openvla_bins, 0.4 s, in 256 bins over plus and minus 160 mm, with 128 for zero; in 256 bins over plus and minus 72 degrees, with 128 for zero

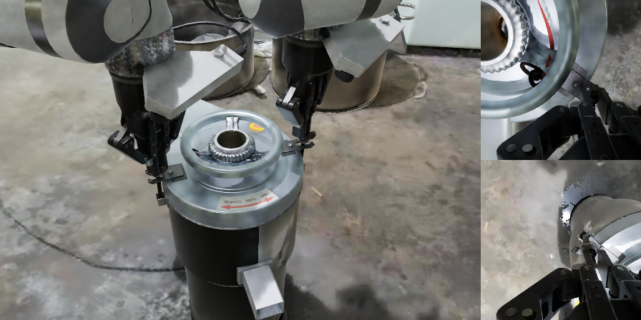R 96 -50 738, 0 76 66, -57 54 -62, 12. L -122 6 686, 1 76 65, -58 53 -62, 14. Camera 428, -1 -76 -66

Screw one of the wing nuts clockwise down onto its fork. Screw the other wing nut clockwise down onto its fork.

128 128 128 129 188 181 35 128 128 128 129 188 180 35
